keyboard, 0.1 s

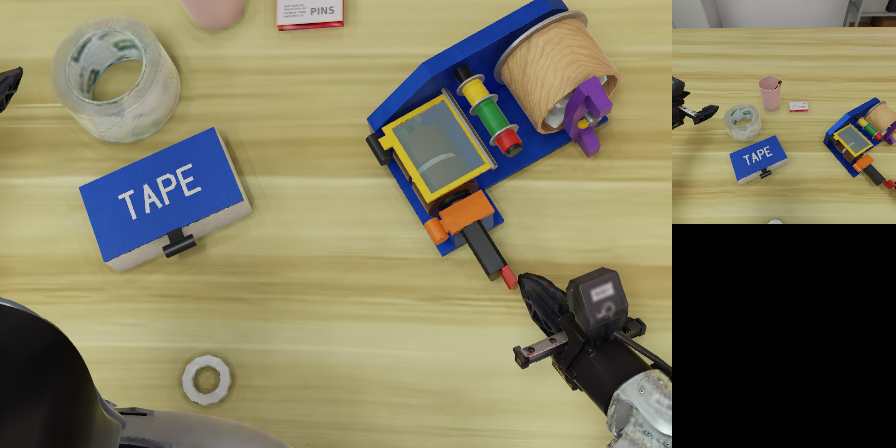R 46 814 203, -50 39 77, -86 -32 -40, 0. L -414 693 389, 39 46 80, -87 -10 48, 84. Camera 877, -14 94 31, 99 14 0

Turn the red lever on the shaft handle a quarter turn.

-
